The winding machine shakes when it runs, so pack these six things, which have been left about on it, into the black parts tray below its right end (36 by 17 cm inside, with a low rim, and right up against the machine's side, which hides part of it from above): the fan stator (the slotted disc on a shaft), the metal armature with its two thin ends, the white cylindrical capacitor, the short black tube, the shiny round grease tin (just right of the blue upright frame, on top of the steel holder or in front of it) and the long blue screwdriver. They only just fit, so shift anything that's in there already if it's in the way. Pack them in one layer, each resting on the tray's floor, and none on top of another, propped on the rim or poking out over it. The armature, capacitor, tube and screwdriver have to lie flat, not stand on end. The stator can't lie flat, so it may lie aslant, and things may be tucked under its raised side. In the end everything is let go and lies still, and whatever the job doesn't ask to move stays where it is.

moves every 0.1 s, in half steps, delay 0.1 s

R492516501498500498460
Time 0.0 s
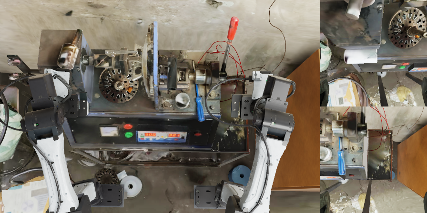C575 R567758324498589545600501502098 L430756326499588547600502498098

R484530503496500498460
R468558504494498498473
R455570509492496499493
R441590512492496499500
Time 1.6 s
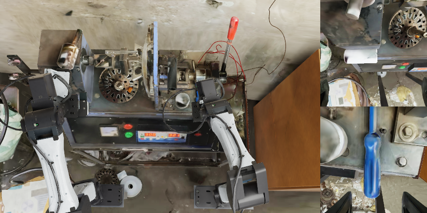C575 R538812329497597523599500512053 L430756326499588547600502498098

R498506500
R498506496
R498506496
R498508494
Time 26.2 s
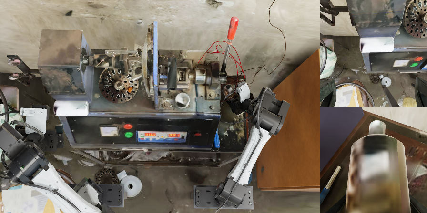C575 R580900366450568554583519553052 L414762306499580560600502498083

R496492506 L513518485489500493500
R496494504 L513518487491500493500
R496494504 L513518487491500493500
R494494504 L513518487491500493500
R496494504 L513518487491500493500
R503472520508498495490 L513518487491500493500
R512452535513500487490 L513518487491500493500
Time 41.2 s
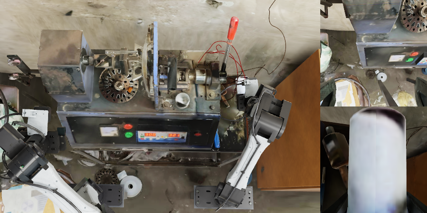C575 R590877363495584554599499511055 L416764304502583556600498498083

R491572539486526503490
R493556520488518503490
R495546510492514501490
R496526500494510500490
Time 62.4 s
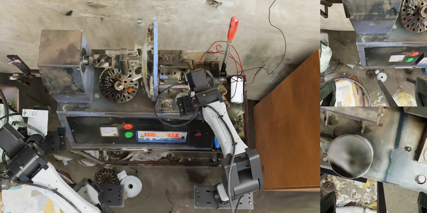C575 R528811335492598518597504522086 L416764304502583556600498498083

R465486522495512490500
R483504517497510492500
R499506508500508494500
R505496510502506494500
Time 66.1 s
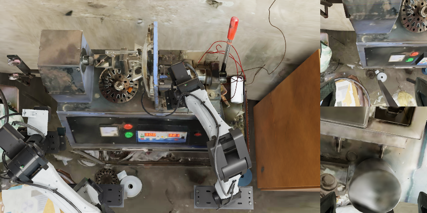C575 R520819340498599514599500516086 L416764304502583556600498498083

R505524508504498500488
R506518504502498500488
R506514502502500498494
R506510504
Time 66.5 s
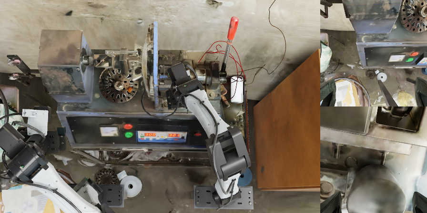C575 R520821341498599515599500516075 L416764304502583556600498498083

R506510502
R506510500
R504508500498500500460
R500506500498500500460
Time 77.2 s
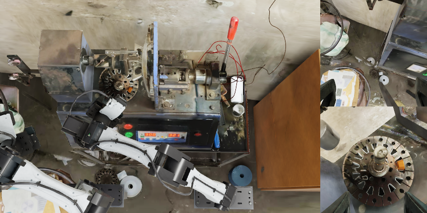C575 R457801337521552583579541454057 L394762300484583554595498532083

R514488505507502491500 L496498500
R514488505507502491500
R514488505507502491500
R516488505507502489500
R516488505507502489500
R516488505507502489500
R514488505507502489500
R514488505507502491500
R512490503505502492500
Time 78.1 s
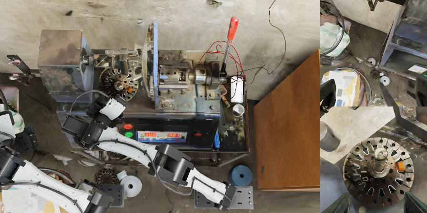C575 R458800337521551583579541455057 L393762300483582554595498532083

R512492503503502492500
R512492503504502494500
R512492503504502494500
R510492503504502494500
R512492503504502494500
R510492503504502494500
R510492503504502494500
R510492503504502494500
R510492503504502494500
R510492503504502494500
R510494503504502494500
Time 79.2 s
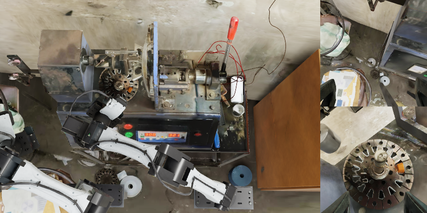C575 R458800337522550584579541455057 L393762300483582554595499532083

R508494501
R504496502
hold
hold
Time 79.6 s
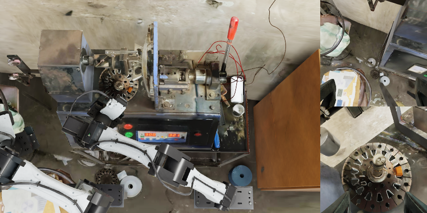C575 R459799337524548584580539455057 L393762300483582554595499532083

hold
hold
hold
hold
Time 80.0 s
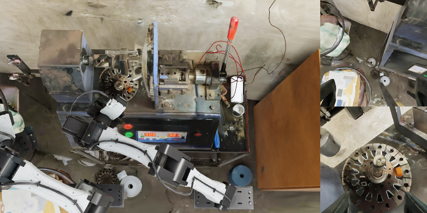C575 R459799337524548584580539455057 L393762300483582554595499532083

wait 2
R505496508500496506500
R507488516501492510500
R514496529501490510500
R509490539503490512500
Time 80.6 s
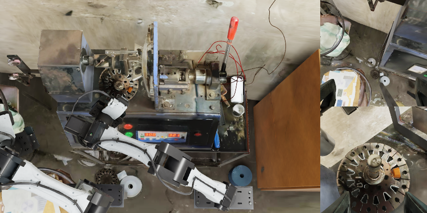C575 R461802339525548584581537455057 L393762300483582554595499532083

R499514546501490510500
R493546547496490504500
R491548539494490502500
R488544535494490502500
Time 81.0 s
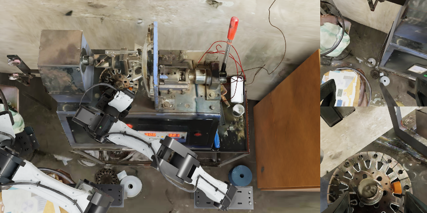C575 R465805346524547585582538456057 L393762300483582554595499532083

R490536525494490502500
R489528517496490504500
R489520509496492504487
R486516501496492504487
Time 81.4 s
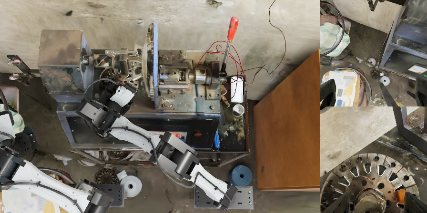C575 R465809351523547585582537457054 L393762300483582554595499532083

R488514499496494504493
R488514497494494504500
R490514497494494504500
R490514497494494504500
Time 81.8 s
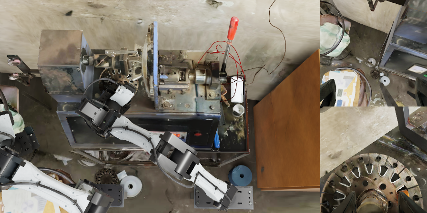C575 R465809351522547585582537458045 L393762300483582554595499532083

R492504497498496502460
R492496499500498502460
R494496498500498502479
R496498496498498500485
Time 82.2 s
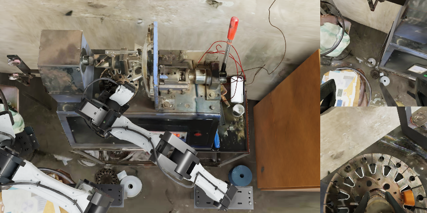C575 R464809352521547586582539458016 L393762300483582554595499532083

R496498496498498500485
R496498496498498500485
R492450507515504511490
R489400517530508522490
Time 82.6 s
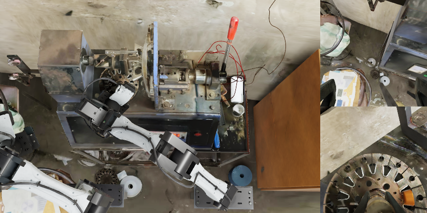C575 R464809352522547586582539458017 L393762300483582554595499532083

R494350522542516531490
R496302526557522540490
R503238518566524554490
R507174510575526567490
R511188489568522563490
R518206473562518562490
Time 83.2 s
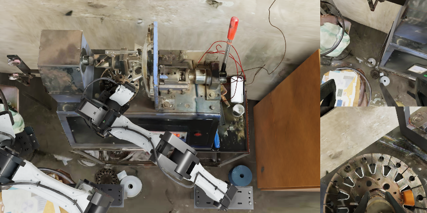C575 R465808351522548585582537457017 L393762300483582554595499532083

R517218451559510568490
R516244435551502573490
R517278421541490571490
R515302419531480572490
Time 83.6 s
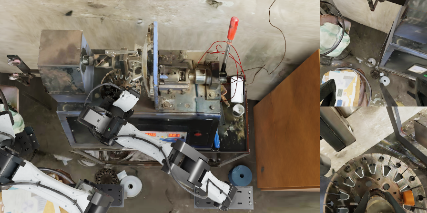C575 R468798342516550585582541461017 L393762300483582554595499532083

R524318416525472576490
R526322418522468581490
R544324433524468585490
R549326453528468586490
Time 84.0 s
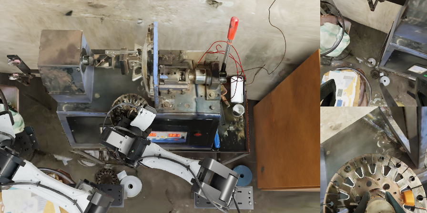C575 R480801322498564576587539469017 L393762300483582554595499532083

R557330476534466584490
R556338492538466582490
R565344512545466571490
R567350519551464565490
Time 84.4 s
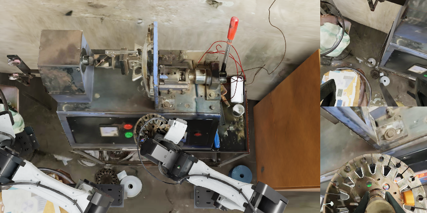C575 R503803308480573566588543479017 L393762300483582554595499532083

R570356529560456550490
R572362533569450537490
R580394533568442521490
R584422530565432508490
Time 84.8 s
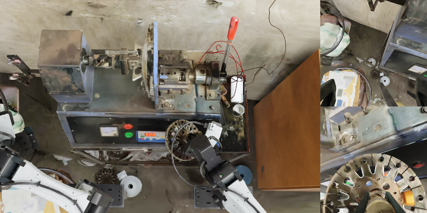C575 R531809305475575561587546481017 L393762300483582554595499532083

R585432534565428506490
R581436541569422507490
R584446556579422515490
R611460569590432520490
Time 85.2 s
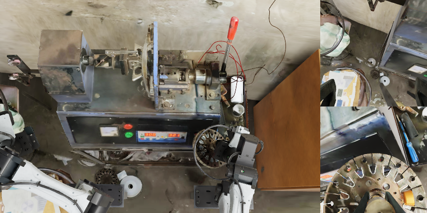C575 R553819300474582551588541478017 L393762300483582554595499532083

R636474587602446519490
R652486606613456508490
R635498627626462501490
R614502639628472497490
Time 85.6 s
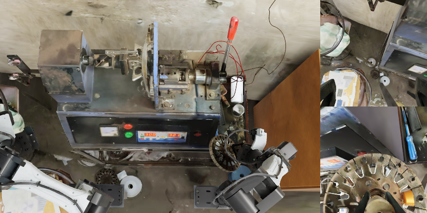C575 R572834300454575548583555492017 L393762300483582554595499532083

R568496644622480500490
R528490640614484518490
R497480629602490533490
R480472620595492542490
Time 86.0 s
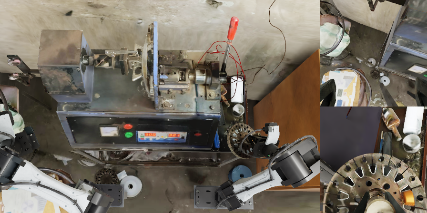C575 R589854313454566560588543520017 L393762300483582554595499532083

R473454610591494542490
R475440604589494544490
R474428596585494544490
R472418586583492544490
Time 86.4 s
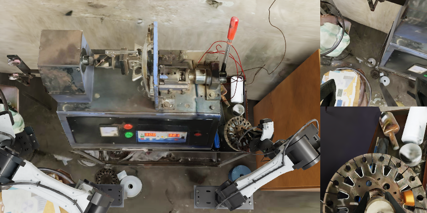C575 R589870322451558565587540530017 L393762300483582554595499532083

R467402572577492545490
R462390563573492547490
R461374553569492547490
R461364549570492549490
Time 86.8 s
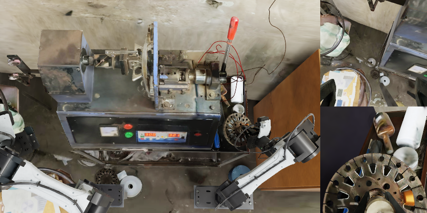C575 R589878327452556568587537532017 L393762300483582554595499532083

R463358547567490548490
R463358545567490548490
R461358543567488548490
R461358541567488548490
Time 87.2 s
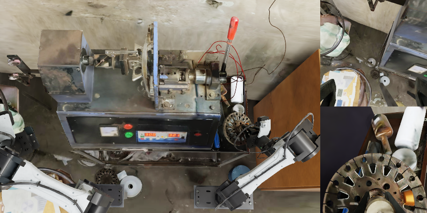C575 R590879328453555569588537531017 L393762300483582554595499532083

R459358541567486548490
R459360541567486548490
R448360536567486546490
R438358532569486545490
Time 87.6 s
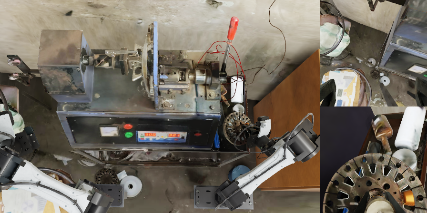C575 R590879328453555569588537531017 L393762300483582554595499532083

R426358529571484545490
R422358527571482545490
R420368528571480545490
R420376530573478543490
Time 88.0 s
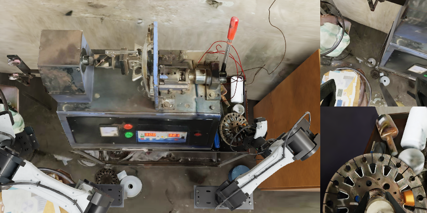C575 R585878326453554570588537531017 L393762300483582554595499532083

R436390534571478539490
R448396538571478537490
R459396539569478537490
R460396537569478535490
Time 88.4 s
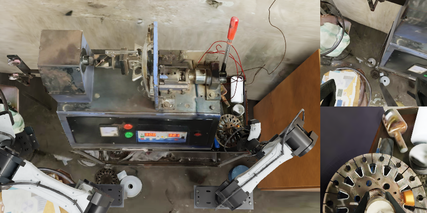C575 R580883326452553570587538531017 L393762300483582554595499532083

R460392537567478536490
R458390535567476536490
R454388533563476536490
R454386531563476536490
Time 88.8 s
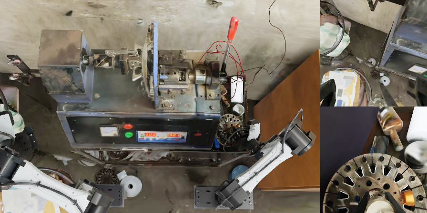C575 R581887327454552572588536531017 L393762300483582554595499532083

R460412525548482529490
R467440518531486520490
R477458512521492513490
R488472507513496507490
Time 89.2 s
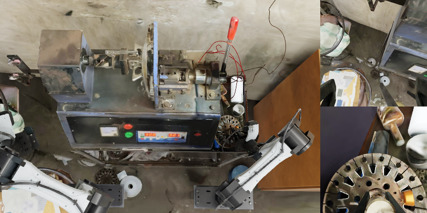C575 R580890326454554571588537530017 L393762300483582554595499532083

R488472505513496507540
R488478503508496505540
R486478505508496505529
R484478505508496505500
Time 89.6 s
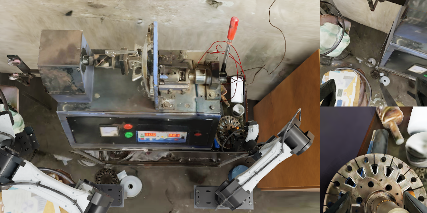C575 R580890326454554571588536529054 L393762300483582554595499532083

R490458503515494507513
R496438500519492507513
R500430496519492507518
R506426494519492507512
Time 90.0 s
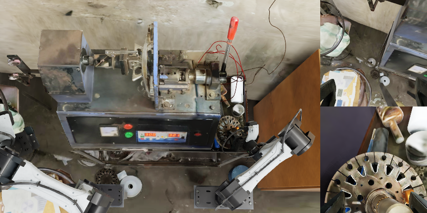C575 R581889325455555570589536529070 L393762300483582554595499532083

R507420487519494507506
R501414478519494509500
R514398477519494511500
R533388482519492509500
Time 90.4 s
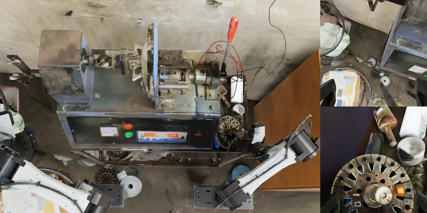C575 R586882322456555571589535529079 L393762300483582554595499532083

R549392489515494507500
R556400492506494506500
R536404492505494510512
R515406489505494514512
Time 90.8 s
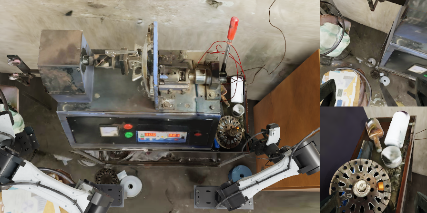C575 R599870320458555572590531529081 L393762300483582554595499532083

R497416490505496516506
R493426492507496514500
R488444497509496511500
R488456503509498509500
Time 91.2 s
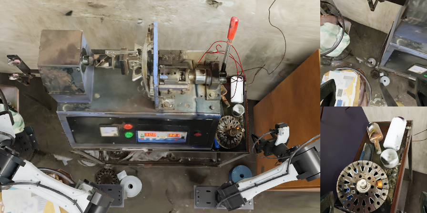C575 R602862318455555570589534530090 L393762300483582554595499532083

R486464505511498507500
R490464507510500505500
R493466509512500503500
R495466510512500503500
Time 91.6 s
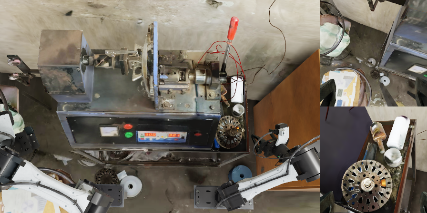C575 R602861317453555569588537530090 L393762300483582554595499532083

R495466510512500503500
R495466510512500503500
R495466510512500503500
R497466510512500503500
R495468510512500503500
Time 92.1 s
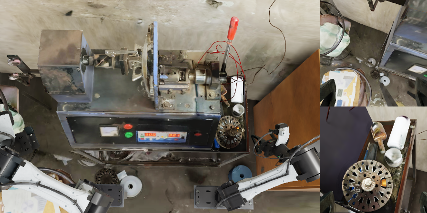C575 R602861317453555569588536530090 L393762300483582554595499532083

R495472510512502503500
R495472510512502503500
R495474510512502503500
R495474510512502503500
R495474510512502503500
R495474510512502503500
R495474510512502503500
R495474510512502503500
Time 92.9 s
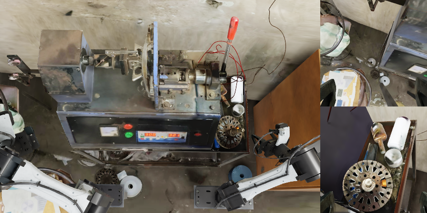C575 R601860317453555569588536531090 L393762300483582554595499532083

R497476510512502503500
R499484510508500503500
R498492506
R498494504
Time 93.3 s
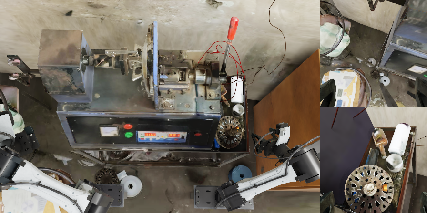C575 R601858318453552571588536531090 L393762300483582554595499532083

R500496502
R500496502
R500496504
R498496502
R498496502
R498496502
R498496502
R498496502
R498498502
hold
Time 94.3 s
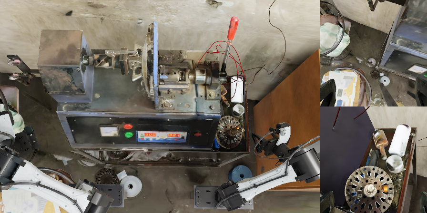C575 R601857318453551572588536532090 L393762300483582554595499532083

hold
hold
hold
hold
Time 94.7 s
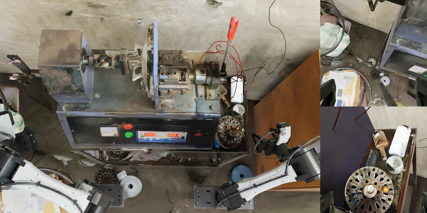C575 R601857318453551572588536532090 L393762300483582554595499532083

done
